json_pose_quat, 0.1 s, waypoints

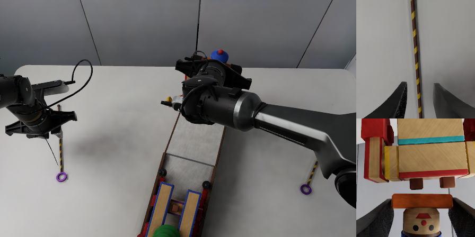R 431 -82 231, 85 -24 -46, 30 95 6, 60. L 344 354 61, 17 5 -98, 30 -95 0, 27. Camera -35 5 665, 58 1 -81, 1 -100 0
{"right": {"position": [0.431, -0.082, 0.231], "rotation": [0.517, 0.145, 0.842, -0.054], "gripper": 0.060}, "left": {"position": [0.344, 0.354, 0.061], "rotation": [0.014, -0.984, -0.152, -0.090], "gripper": 0.027}}

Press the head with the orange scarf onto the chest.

{"right": {"position": [0.429, -0.077, 0.238], "rotation": [0.541, 0.146, 0.828, -0.024], "gripper": 0.045}, "left": {"position": [0.344, 0.353, 0.061], "rotation": [0.014, -0.984, -0.153, -0.090], "gripper": 0.026}}
